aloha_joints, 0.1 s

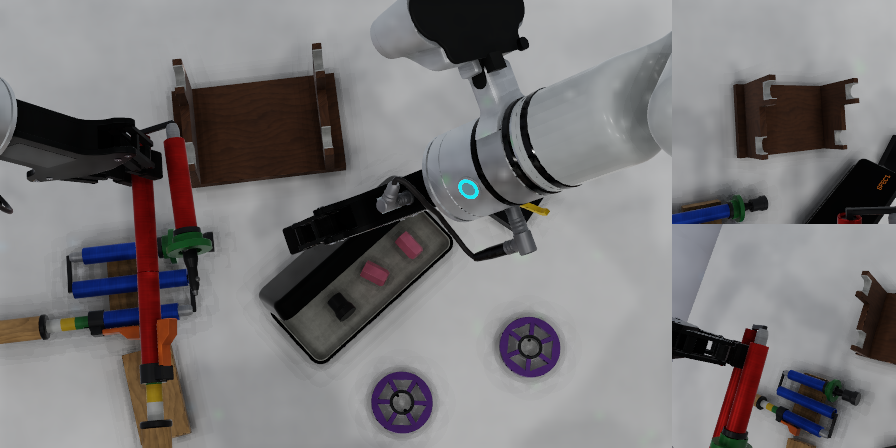R joints 44 96 -106 -88 -103 -76 208, 340 4 192, 6 63 -77, 28 -76 -59, 25. L joints -56 -81 108 56 86 84 164, 403 123 207, 0 -50 -86, -9 -86 50, 15. Camera 152 22 924, 25 -4 -97, -16 -99 0
[-0.974, -1.422, 1.892, 0.970, 1.504, 1.472, 2.861, 0.24, 0.769, 1.675, -1.847, -1.533, -1.802, -1.325, 3.625, 0.40]

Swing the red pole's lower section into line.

[-0.974, -1.422, 1.892, 0.970, 1.504, 1.472, 2.861, 0.00, 0.776, 1.682, -1.756, -1.382, -1.654, -1.331, 3.540, 0.39]
